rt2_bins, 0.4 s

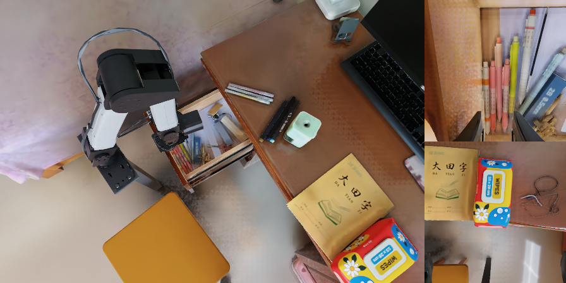R 275 -350 331, 52 0 -86, 2 -100 1, 98. L 182 282 -133, 0 14 -99, 99 -12 -2, 24. Camera 137 -5 786, 16 21 -96, 79 -61 0

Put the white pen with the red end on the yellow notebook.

0 128 128 128 128 128 128 0 151 144 126 149 139 120 194
